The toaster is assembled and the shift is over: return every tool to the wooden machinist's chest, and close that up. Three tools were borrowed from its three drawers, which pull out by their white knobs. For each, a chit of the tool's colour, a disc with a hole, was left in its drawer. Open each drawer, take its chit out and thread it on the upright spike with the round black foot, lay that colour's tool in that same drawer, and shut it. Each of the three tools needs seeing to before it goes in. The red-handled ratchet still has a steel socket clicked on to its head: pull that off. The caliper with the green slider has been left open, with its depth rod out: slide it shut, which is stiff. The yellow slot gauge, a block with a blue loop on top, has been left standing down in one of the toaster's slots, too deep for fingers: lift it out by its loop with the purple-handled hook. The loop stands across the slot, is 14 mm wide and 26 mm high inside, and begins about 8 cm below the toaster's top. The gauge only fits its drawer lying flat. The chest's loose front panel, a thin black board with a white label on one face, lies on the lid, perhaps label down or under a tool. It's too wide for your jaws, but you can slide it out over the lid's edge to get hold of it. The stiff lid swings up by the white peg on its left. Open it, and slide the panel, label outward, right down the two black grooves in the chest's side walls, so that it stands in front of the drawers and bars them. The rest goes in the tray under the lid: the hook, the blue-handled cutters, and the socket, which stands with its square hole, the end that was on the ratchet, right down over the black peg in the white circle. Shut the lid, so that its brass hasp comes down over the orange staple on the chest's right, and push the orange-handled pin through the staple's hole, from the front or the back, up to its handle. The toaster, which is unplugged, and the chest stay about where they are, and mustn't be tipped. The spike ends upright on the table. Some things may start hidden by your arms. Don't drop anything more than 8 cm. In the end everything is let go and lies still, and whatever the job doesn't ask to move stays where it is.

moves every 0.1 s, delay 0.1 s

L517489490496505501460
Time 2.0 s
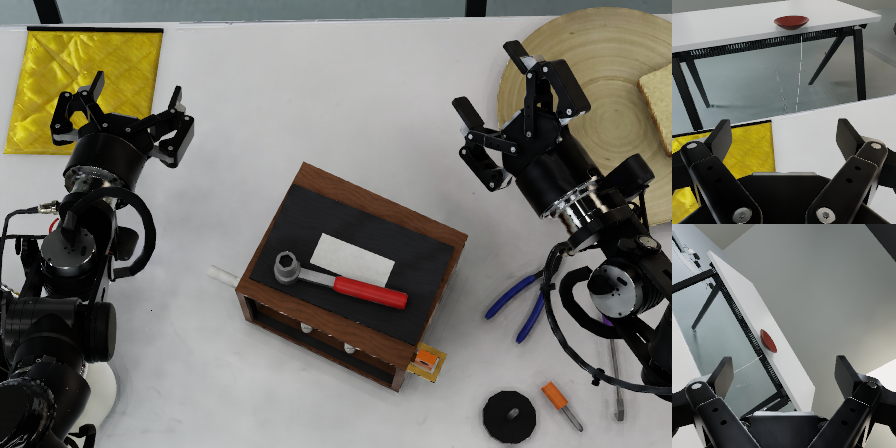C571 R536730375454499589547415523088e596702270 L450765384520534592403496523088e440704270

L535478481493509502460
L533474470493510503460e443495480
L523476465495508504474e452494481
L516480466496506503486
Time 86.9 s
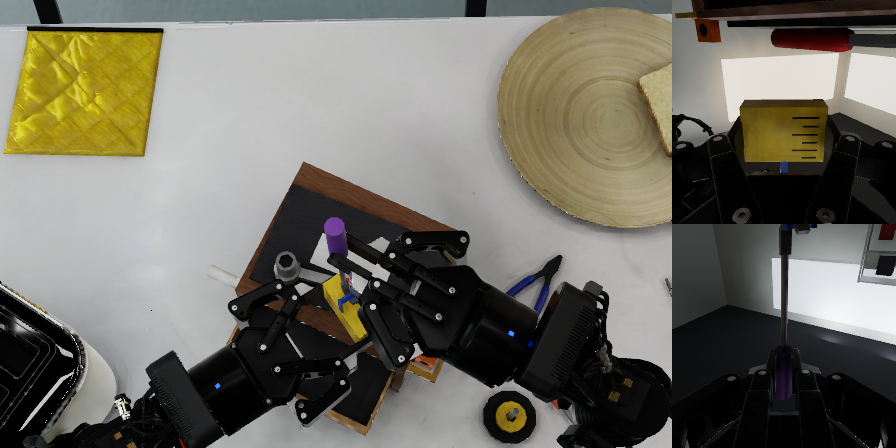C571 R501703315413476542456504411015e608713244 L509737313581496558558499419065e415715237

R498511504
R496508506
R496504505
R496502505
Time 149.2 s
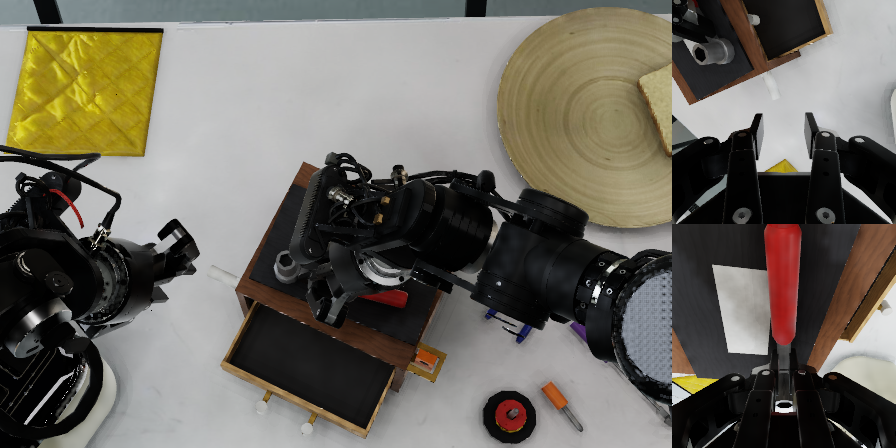C571 R498761324451587510479499402011e565663287 L461745319525594525569465563038e411645263

L505499487491488490500
L505498487491487490500
Re504504500 L506498488491487490500e497497496
Re505504500 L506498488490488490500e498496496
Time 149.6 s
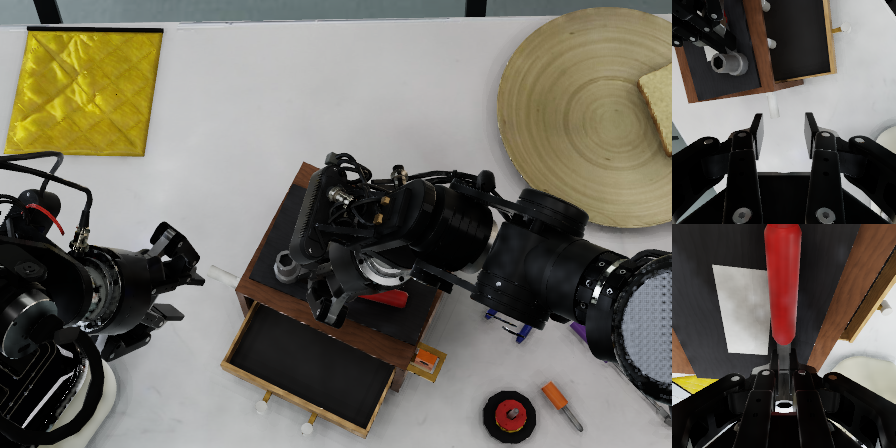C571 R498761324451587510479499402011e565663287 L464746313535592517550466580038e408645261

L508494491492489491500
L507495491492488491500
L506496488490488490500
L506497488490488490500
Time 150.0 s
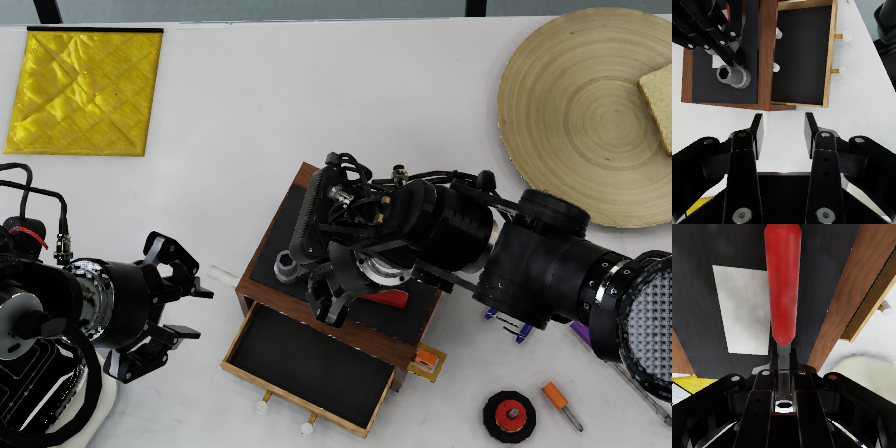C571 R498761324451587510478499402011e566664287 L468744309545588514533470589038e407645259

R500488500 L506497489490488490500
R500476500 L506497489490488490500
R496473493502495501490 L505496489490488491500
R493477484502491501490 L505496488490488491500e496500494
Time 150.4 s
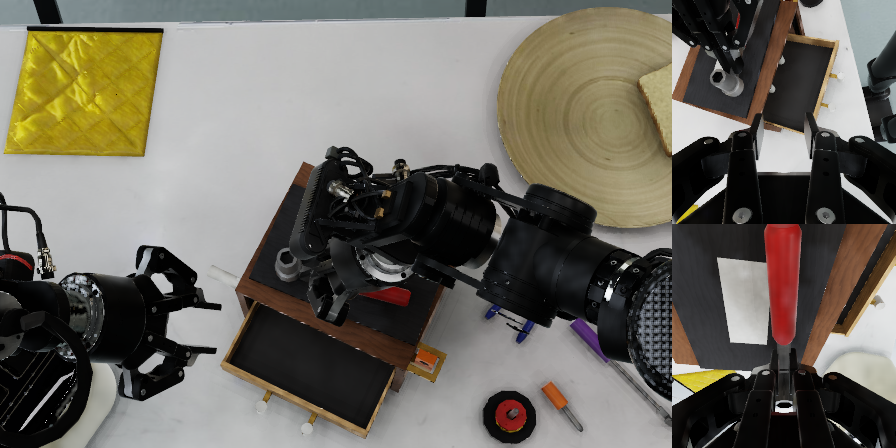C571 R498756323451587509480499402011e567661286 L472742303556582510512480597038e404647257

R491488473501489500490 L505497490491489492500
R490494471501490500490 L506495494493491493500
R491498471500491500490 L504496495494493494500
R494497484500494501490 L501499496496496497500
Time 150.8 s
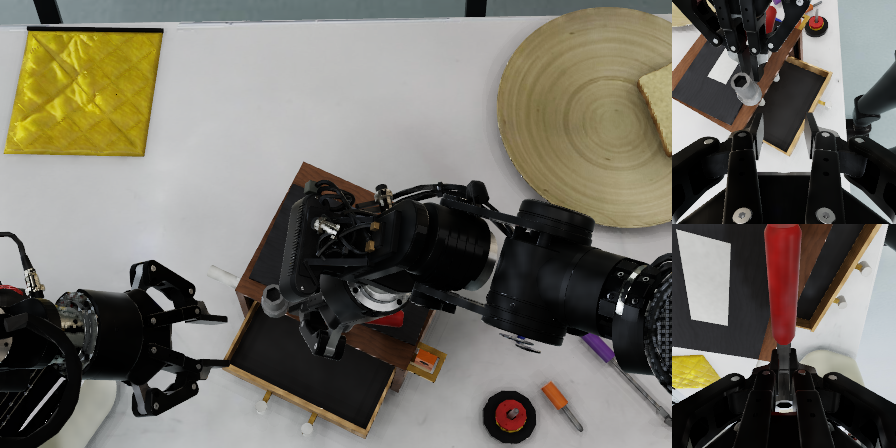C571 R495752310451587502495499400011e568656285 L475740299564576509495492600038e402647255

R495498488500495501490 L501499496497496497500
R495498487501496500490 L502499496496496496500
R495498485501496500490 L502499497496496497500
R495498488500496500490 L501499498497497498500
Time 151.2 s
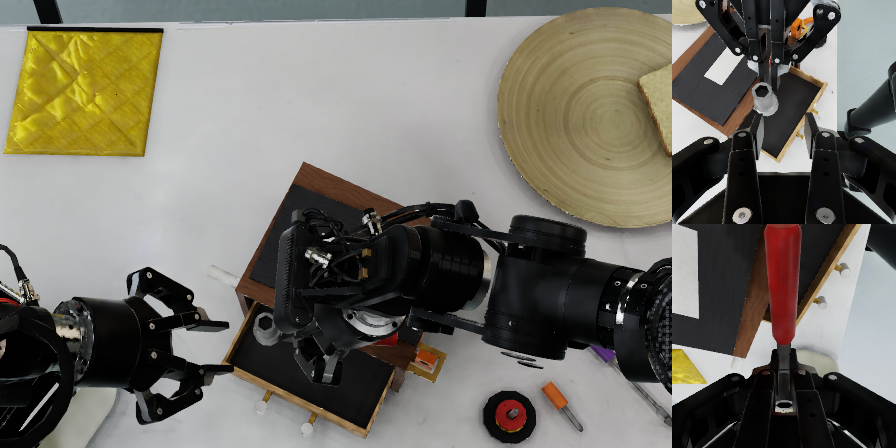C571 R494752306451587499500500400011e568655284 L476740297567574509490497599038e401648254

R496498492500497501490 L501500498498498498500
R496498493500497501490 L501500498499498498500
R497498493 L501500498499498499500
R497498494500497500490 L501499498498498499500
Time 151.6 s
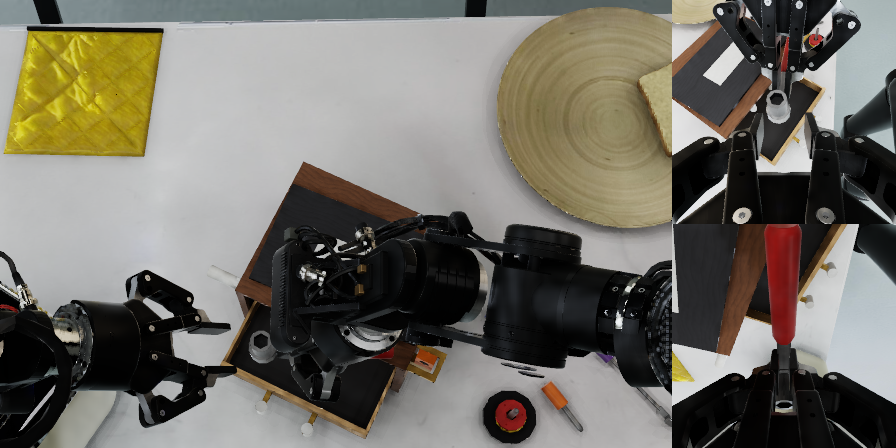C571 R493752302450587497504499400011e568655284 L477739296568572509487500599038e401648253

R497498494 L500499498498498498500
R497498495501498500490 L500499498
R497498496
R497498498
